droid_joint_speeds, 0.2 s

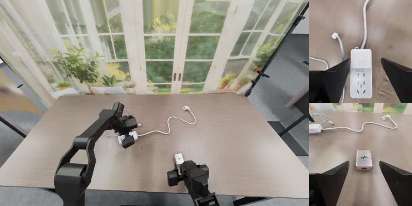R joints 16 80 13 36 3 2, 322 -140 47, 84 18 -52, 21 -98 0, 64. L joints -3 128 104 -54 21 63, 473 139 49, 16 -37 -91, -93 -38 -1, 64. Camera 92 -4 693, 72 2 -70, 4 -100 1

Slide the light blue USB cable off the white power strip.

[0.00, 0.00, 0.00, 0.00, 0.00, 0.00, 0.26, 0.01, 0.16, 0.25, -0.09, 0.00, 0.00, 0.25]
